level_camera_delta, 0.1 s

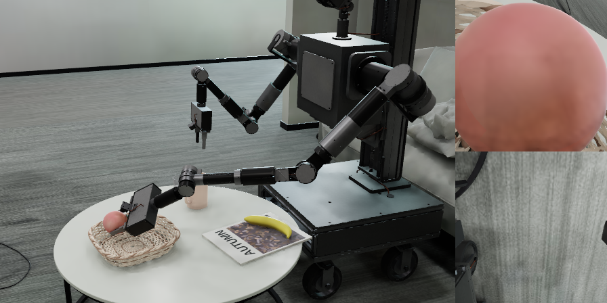R -116 758 2185, -4 100 -1, -35 0 94, 82. L -357 810 1551, -80 53 28, 6 -40 91, 74. Camera 878, 0 34 94, 100 0 0

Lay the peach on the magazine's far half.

R500500500500500500499 L521474496500507499489
